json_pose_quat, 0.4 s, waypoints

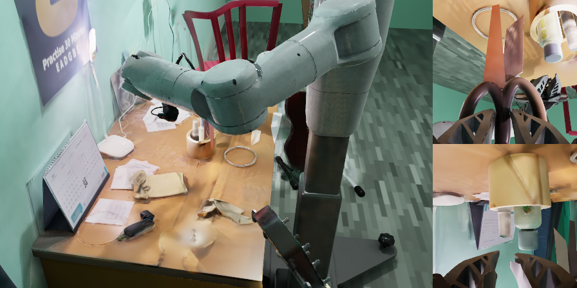R 312 -184 122, 58 78 -24, -80 60 5, 16. L 320 20 233, -46 -65 -61, 82 -58 0, 12. Camera 132 1123 831, 12 -83 -55, -99 -14 0
{"right": {"position": [0.312, -0.184, 0.122], "rotation": [0.542, -0.335, 0.713, 0.293], "gripper": 0.016}, "left": {"position": [0.320, 0.020, 0.233], "rotation": [0.204, 0.796, 0.413, -0.392], "gripper": 0.012}}

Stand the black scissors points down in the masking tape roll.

{"right": {"gripper": 0.015}, "left": {"position": [0.369, -0.063, 0.227], "rotation": [0.198, 0.796, 0.417, -0.391], "gripper": 0.000}}
